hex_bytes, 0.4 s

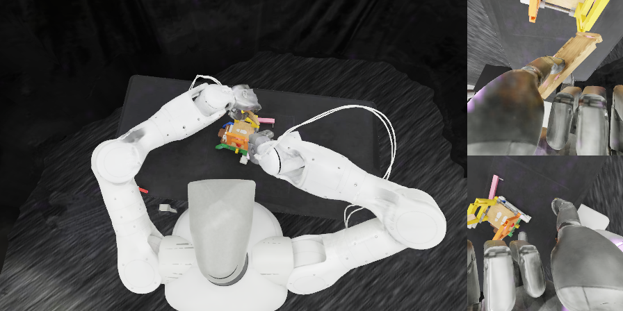R 118 902 292, 48 80 37, 84 -29 -47, 64, tips -54 -60 201, -52 -136 202, -24 -78 98, -3 -82 92, 18 -87 80. L 52 957 453, 15 99 9, 76 -17 63, 1, tips -38 88 189, -40 96 190, -25 75 101, -5 78 96, 15 80 86. Camera 1288, -1 96 30, 100 1 0

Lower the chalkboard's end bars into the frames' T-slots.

8008008008008008004D180080080080080080080080080080080080080080080081D8468516BE9E6AC9FFF800800800800800800800800800800800800800800800
